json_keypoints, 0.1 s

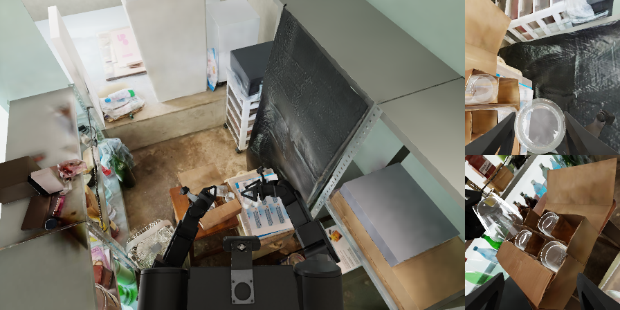R 459 -55 125, 13 92 -38, 70 -36 -62, 67. L 443 91 166, 82 -45 -35, 16 -40 90, 44. Camera -110 39 1289, 55 -3 -84, -3 -100 2
{"right": {"points": [443.7, -165.0, 170.8, 428.8, -39.5, 152.3, 490.2, -70.6, 98.5]}, "left": {"points": [344.2, 145.5, 208.7, 447.8, 78.5, 195.2, 437.4, 104.3, 137.8]}}

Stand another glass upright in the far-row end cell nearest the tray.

{"right": {"points": [453.6, -166.4, 172.8, 430.6, -45.8, 137.3, 500.1, -77.2, 93.9]}, "left": {"points": [344.9, 149.4, 220.7, 447.0, 85.4, 196.4, 438.1, 110.5, 150.6]}}
